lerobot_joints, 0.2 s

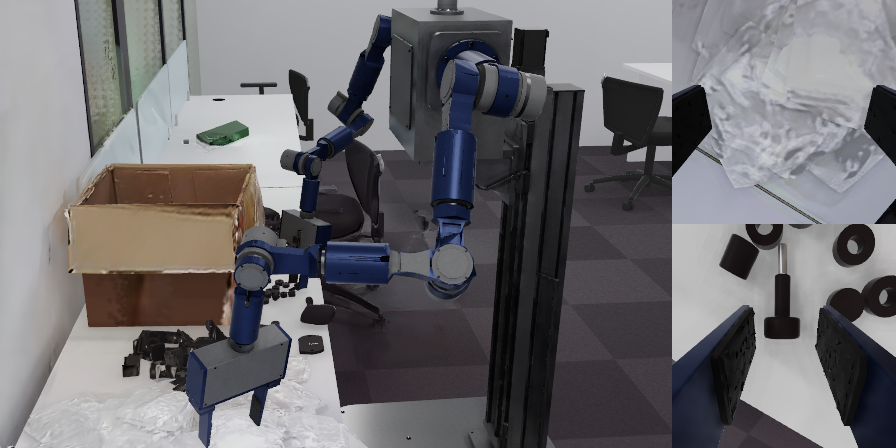R joints -77 54 38 -101 30 71 16, 350 -272 25, 15 9 -98, 55 -84 0, 33. L joints -102 -54 104 -87 -49 80 50, 508 509 127, 15 -22 -96, -85 -53 -1, 86. Torso joints 646. Base. Camera 459 1603 867, -10 -93 -34, -99 11 0
{"right_j1.pos": -76.9, "right_j2.pos": 53.5, "right_j3.pos": 37.5, "right_j4.pos": -100.6, "right_j5.pos": 29.7, "right_j6.pos": 70.6, "right_j7.pos": 16.0, "right_grip.pos": 39, "left_j1.pos": -101.6, "left_j2.pos": -54.3, "left_j3.pos": 103.8, "left_j4.pos": -86.8, "left_j5.pos": -48.6, "left_j6.pos": 80.4, "left_j7.pos": 49.7, "left_grip.pos": 100, "t1.pos": 646.0, "forward.pos": 0.0, "left.pos": 0.0, "turn_left.pos": 0.0}

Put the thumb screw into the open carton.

{"right_j1.pos": -77.0, "right_j2.pos": 54.0, "right_j3.pos": 37.5, "right_j4.pos": -99.5, "right_j5.pos": 29.5, "right_j6.pos": 69.8, "right_j7.pos": 15.6, "right_grip.pos": 37, "left_j1.pos": -101.6, "left_j2.pos": -54.3, "left_j3.pos": 103.8, "left_j4.pos": -86.8, "left_j5.pos": -48.6, "left_j6.pos": 80.4, "left_j7.pos": 49.7, "left_grip.pos": 100, "t1.pos": 646.0, "forward.pos": 0.0, "left.pos": 0.0, "turn_left.pos": 0.0}
